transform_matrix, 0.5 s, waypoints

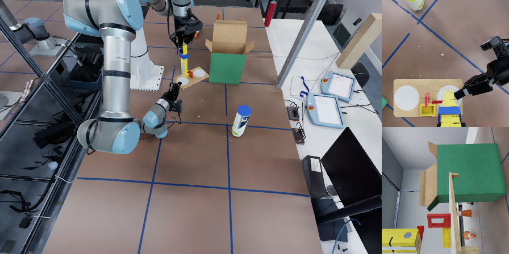R 295 -279 207, 39 92 0, 0 0 -100, 6. L 324 -262 421, 0 0 -100, -78 -62 0, 23. Camera 421 -1128 995, -4 57 -82, 100 7 0
right matrix: 0.919 0.004 0.394 0.295 -0.394 -0.003 0.919 -0.279 0.004 -1.000 -0.001 0.207; gripper: 0.006
left matrix: 0.624 -0.781 -0.002 0.324 -0.781 -0.624 0.003 -0.262 -0.004 0.000 -1.000 0.421; gripper: 0.023

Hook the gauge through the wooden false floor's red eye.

right matrix: 0.919 0.004 0.394 0.295 -0.394 -0.001 0.919 -0.279 0.004 -1.000 0.001 0.207; gripper: 0.000
left matrix: 0.624 -0.781 -0.011 0.327 -0.781 -0.624 -0.004 -0.257 -0.003 0.011 -1.000 0.398; gripper: 0.000
